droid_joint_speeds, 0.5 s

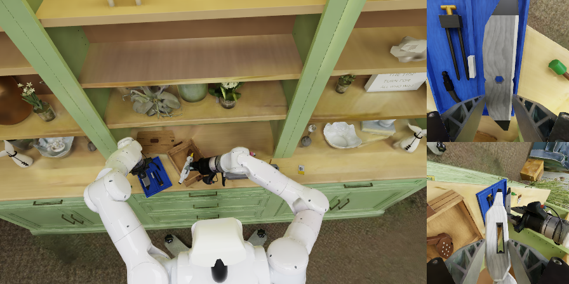R joints 148 53 -150 -102 -38 -33 43, 471 106 197, 25 76 -60, -22 65 73, 30. L joints -27 -62 80 -67 -1 -37 -24, 541 374 57, 16 8 -98, -43 90 0, 33. Camera -85 4 1265, 54 -2 -84, -7 -100 -2

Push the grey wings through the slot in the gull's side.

[-0.08, -0.27, 0.09, -0.15, 0.16, 0.02, -0.04, 1.00, -0.13, 0.07, -0.10, -0.15, -0.24, 0.04, 0.01, 1.00]
